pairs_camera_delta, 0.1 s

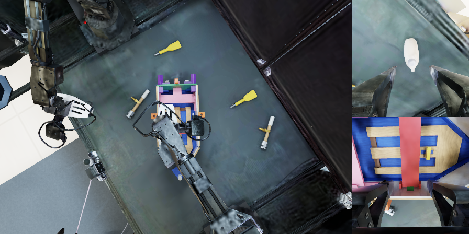R -30 45 768, 1 9 100, 3 100 -9, 55. L -339 -37 800, 2 7 100, -96 -29 4, 49. Camera 863, 0 -9 -100

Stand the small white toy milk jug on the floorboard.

R: position x=+0 y=+0 z=+0 rotation rx=+0.0 ry=+0.0 rz=-0.1 grip=+1 | L: position x=-1 y=+6 z=-5 rotation rx=-1.0 ry=-1.0 rz=-0.4 grip=+1
